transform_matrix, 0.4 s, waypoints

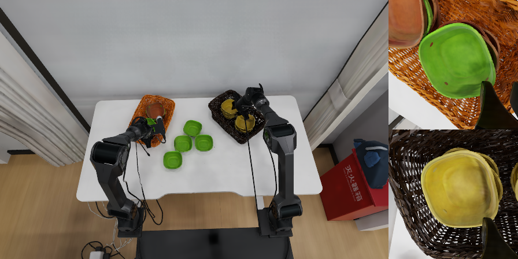R 512 -175 132, 25 21 -95, -86 -40 -31, 27. L 378 270 129, 39 11 -92, -88 -26 -40, 23. Camera -188 31 1152, 50 1 -87, 0 -100 -1
right matrix: 0.440 -0.863 0.247 0.512 -0.894 -0.397 0.208 -0.175 -0.081 -0.312 -0.946 0.132; gripper: 0.027
left matrix: 0.282 -0.879 0.385 0.378 -0.960 -0.257 0.115 0.270 -0.002 -0.402 -0.916 0.129; gripper: 0.023

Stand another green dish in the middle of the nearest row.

right matrix: 0.440 -0.864 0.247 0.512 -0.894 -0.396 0.208 -0.175 -0.082 -0.312 -0.947 0.132
left matrix: 0.265 -0.879 0.396 0.388 -0.964 -0.250 0.091 0.277 0.019 -0.405 -0.914 0.101; gripper: 0.024
